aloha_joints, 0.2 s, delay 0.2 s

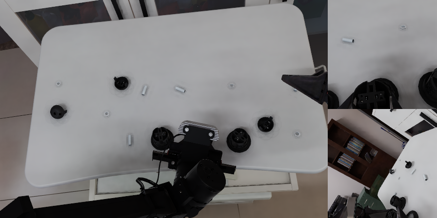R joints 4 96 46 65 -72 71, 357 -124 179, 28 96 4, 49 -11 -86, 49. L joints -62 82 42 7 -47 -24, 277 55 61, 86 -10 -50, -17 -98 -9, 36. Camera 0 11 849, 40 14 -90, 5 -99 -13
[-1.075, 1.437, 0.737, 0.118, -0.819, -0.424, 0.41, 0.070, 1.683, 0.801, 1.141, -1.262, 1.239, 0.56]

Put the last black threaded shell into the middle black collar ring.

[-1.030, 1.489, 0.758, 0.190, -0.769, -0.371, 0.00, 0.070, 1.683, 0.801, 1.141, -1.262, 1.239, 0.57]
